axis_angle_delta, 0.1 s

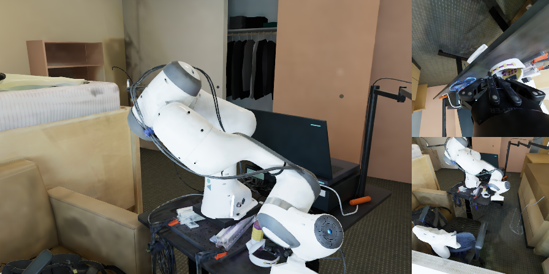R 270 -14 36, -61 42 -67, -72 -65 25, 8. Camera 755 -740 622, -72 64 -25, 66 75 0

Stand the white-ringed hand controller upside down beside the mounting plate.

position: -0.1 0.0 -0.6; rotation: -0.26 0.54 -0.80 0.6; gripper: 0.0
